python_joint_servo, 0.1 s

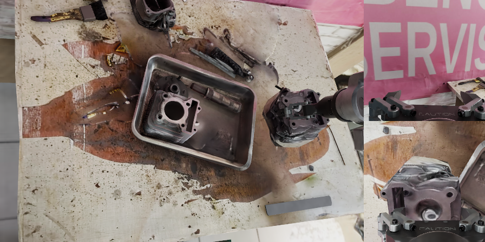R joints -85 -48 0 88 -63 20 22, 434 -612 157, 31 -9 -95, -8 99 -12, 91. L joints 103 -53 -71 -135 -51 27 14, 419 311 253, 92 -29 -25, -29 -96 1, 101. Camera 146 -2 847, 33 -38 -86, -13 -92 36
right.servo_j([-1.491, -0.834, 0.001, 1.533, -1.096, 0.356, 0.384])
right.gripper.move(0.091)
left.servo_j([1.790, -0.922, -1.235, -2.364, -0.896, 0.472, 0.246])
left.gripper.move(0.101)

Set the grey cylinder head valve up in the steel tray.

right.servo_j([-1.466, -0.878, 0.046, 1.633, -0.992, 0.369, 0.258])
right.gripper.move(0.051)
